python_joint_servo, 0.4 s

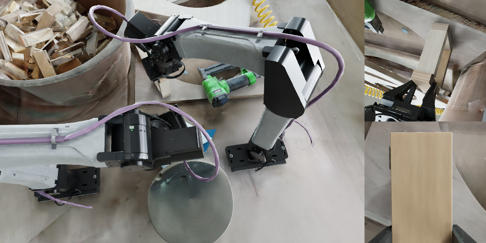R joints 48 101 80 -48 11 26, 293 -30 149, 38 12 -92, 34 -94 1, 35. L joints -92 94 80 -65 -42 78, 101 -25 213, 67 -16 -73, -12 94 -32, 69. Camera -99 -48 697, 35 -5 -94, -15 -99 0
right.servo_j([0.843, 1.759, 1.388, -0.844, 0.199, 0.458])
right.gripper.move(0.035)
left.servo_j([-1.605, 1.649, 1.405, -1.138, -0.738, 1.365])
left.gripper.move(0.069)

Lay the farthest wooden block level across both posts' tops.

right.gripper.move(0.069)
